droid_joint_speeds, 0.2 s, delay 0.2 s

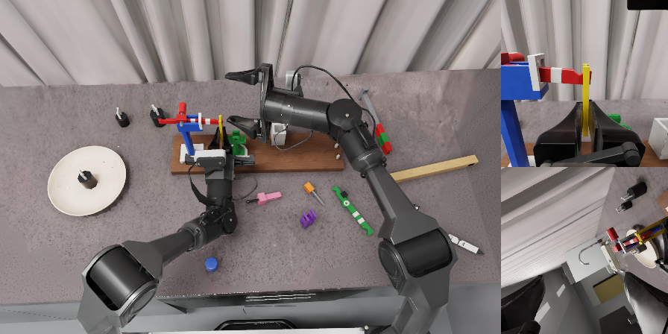R joints 20 109 -103 80 49 31, 450 32 274, 38 91 -16, -45 3 -89, 90. L joints -41 109 -60 -51 -59 33, 459 67 127, 100 -2 0, -2 -100 -1, 5. Camera 2 9 852, 45 -1 -89, -3 -100 0

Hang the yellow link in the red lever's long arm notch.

[0.00, 0.00, 0.00, 0.00, 0.00, 0.00, 0.09, 0.00, 0.00, 0.00, -0.01, 0.01, 0.01, 1.00]
